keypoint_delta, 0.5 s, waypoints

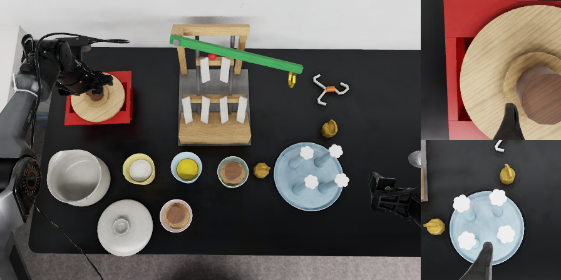R 316 531 84, 6 83 55, 99 0 -11, 82. L -293 733 347, -1 99 15, 100 0 4, 50. Camera 859, 0 96 28, 100 0 0

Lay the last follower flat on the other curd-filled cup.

R500500500496500501505500500 L499518505505500507496500506
